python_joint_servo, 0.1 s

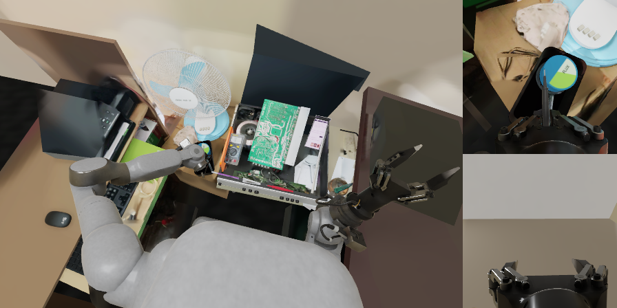R joints -76 81 37 139 8 27 23, 333 -345 620, 43 -33 84, -18 -94 -28, 88. L joints 14 -45 56 -88 -141 -15 -55, 466 236 -113, 28 7 -96, 75 -64 17, 11. Camera 100 -7 1028, 36 8 -93, 23 -97 0
right.servo_j([-1.321, 1.413, 0.654, 2.420, 0.135, 0.476, 0.409])
right.gripper.move(0.088)
left.servo_j([0.246, -0.785, 0.976, -1.531, -2.467, -0.269, -0.958])
left.gripper.move(0.011)

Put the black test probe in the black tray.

left.servo_j([0.283, -0.814, 0.944, -1.477, -2.440, -0.247, -0.939])
left.gripper.move(0.000)
